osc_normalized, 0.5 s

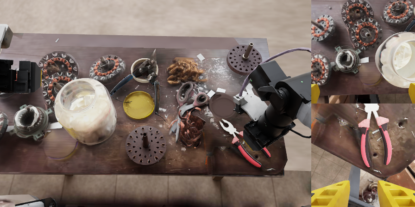R 218 -224 135, -2 -1 -100, 56 -83 -1, 29. L 276 358 312, 47 2 -88, 0 -100 -2, 94. Camera -33 31 808, 46 2 -89, 3 -100 -1

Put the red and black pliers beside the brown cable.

done
